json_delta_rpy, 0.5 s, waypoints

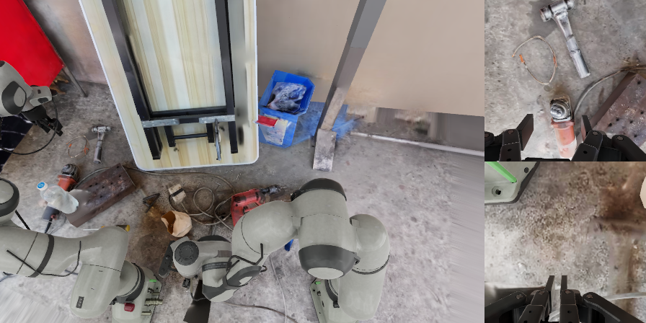R 44 165 68, 4 13 -99, 97 -25 1, 11. L 562 773 274, 0 0 -100, -29 -96 0, 60. Camera -159 -46 1240, 51 2 -86, 1 -100 -1

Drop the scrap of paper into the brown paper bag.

{"right": {"position": {"x": 123.3, "y": 61.8, "z": 86.0}, "rotation": {"roll": 11.9, "pitch": -2.7, "yaw": -7.4}, "grip": 0.00}, "left": {"position": {"x": 0.0, "y": -0.1, "z": -0.1}}}
